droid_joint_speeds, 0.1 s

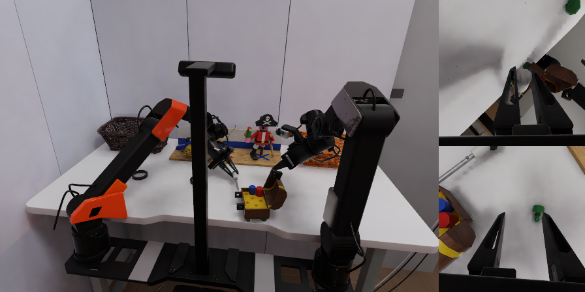R joints 9 85 -41 10 32 -40, 271 -197 90, 39 60 -70, 85 -53 2, 41. L joints -36 141 -116 54 -52 -39, 297 -51 33, -41 -71 -58, 17 -68 71, 15. Camera -556 -117 520, 90 13 -41, 14 -99 1

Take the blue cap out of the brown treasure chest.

[0.66, 0.12, -0.96, 1.18, -0.57, 0.08, 0.56, 0.00, 0.00, 0.00, 0.00, 0.00, 0.00, 1.00]
